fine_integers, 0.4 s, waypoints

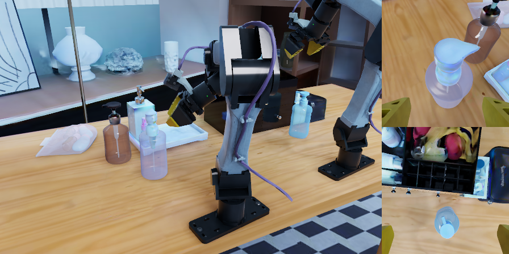R 277 -279 304, 49 -2 -87, 0 -100 2, 93. L 247 254 187, 42 69 -58, 85 -52 0, 62. Camera -445 618 503, 78 -48 -41, -53 -85 0
27743,-27906,30434,30200,95,7867,9300,24747,25363,18672,-21434,-12007,-10989,6208

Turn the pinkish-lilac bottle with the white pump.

27744,-27910,30451,30197,95,7875,9300,27834,29453,15182,-21566,-12074,-11268,6248
